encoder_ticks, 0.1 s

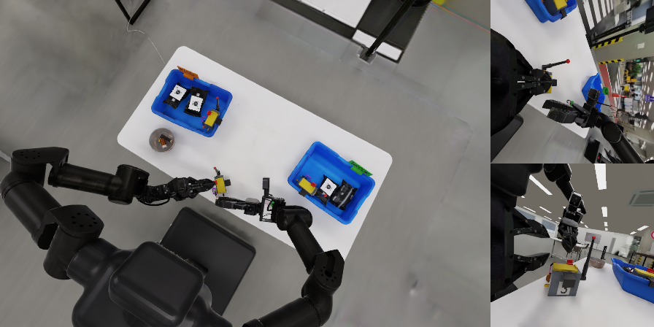R joints 121 -141 -77 -81 -99 29 57, 256 27 119, -38 92 -10, 26 1 -97, 40. L joints -25 77 -78 -137 50 7 23, 299 91 124, 58 -58 -57, -69 -72 2, 0. Camera 292 -82 1152, 15 9 -98, 52 -85 0
3422,440,1173,1131,926,2378,2697,40,1764,2920,1159,492,2619,2132,2315,0

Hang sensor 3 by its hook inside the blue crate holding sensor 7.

3415,448,1169,1114,922,2383,2692,42,1751,2981,1178,467,2689,2125,2306,0
